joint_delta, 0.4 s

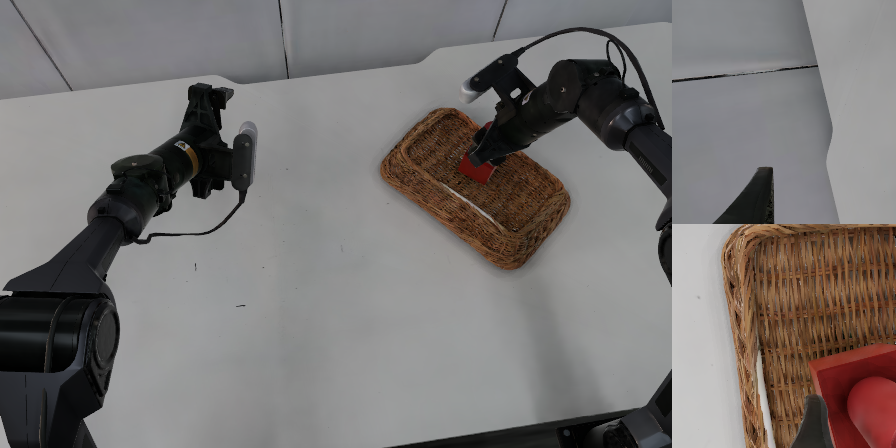R joints 3 111 -84 10 50 -33, 443 -245 149, 26 19 -94, 52 -85 -3, 55. L joints -11 117 -75 88 -14 8, 528 144 160, 70 -39 -59, -56 21 -80, 99. Camera 17 61 917, 40 -7 -92, -17 -99 0

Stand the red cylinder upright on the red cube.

R487434470494592505502 L500500500500500500499
